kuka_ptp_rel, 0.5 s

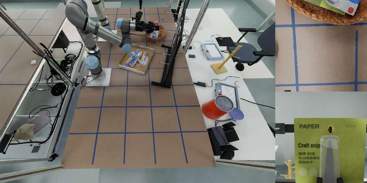R joints 96 -87 123 -217 -108 1, 591 -267 487, 97 -23 1, -23 -97 0, 17. L joints -74 -84 -94 -92 90 16, 469 371 354, 0 0 -100, 0 -100 0, 87. Camera 433 -1113 997, -1 48 -87, 100 -1 -1

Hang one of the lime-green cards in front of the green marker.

R: PTP_REL {A1 -0.82, A2 2.00, A3 -1.24, A4 -0.76, A5 0.81, A6 0.02}
R: GRIP(0.0)
